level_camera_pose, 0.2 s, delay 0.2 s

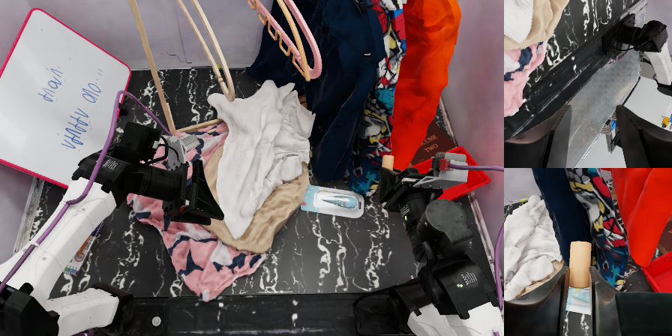R 263 707 407, -6 9 99, 96 26 4, 21. L -90 748 335, 79 61 5, 61 -78 -11, 46. Camera 957, -1 86 51, 100 1 0
R566677352494509599596526504021 L478687334579561505561422489046

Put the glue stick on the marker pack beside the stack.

R551675352471497596592525528009 L478686334581559505559420488046
